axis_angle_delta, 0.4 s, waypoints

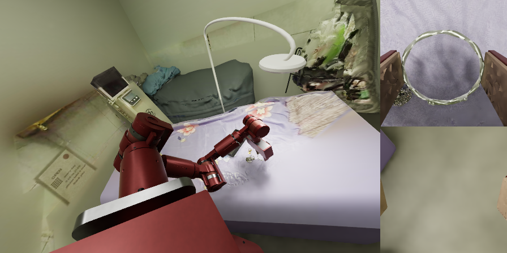R 518 -402 -19, 52 2 -85, 0 -100 -2, 74. L 552 398 86, 13 -11 -99, -7 -99 10, 49. Base. Head 68 56. Camera 232 67 804, 8 78 -63, 85 -37 -36

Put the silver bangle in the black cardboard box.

right rotation: 0.04 0.49 -0.87 0.1
left position: 0.5 14.3 0.6; rotation: -0.01 0.13 0.99 17.4; gripper: 0.7
base: 0.0 0.0 0.0
head: -0.1 0.0
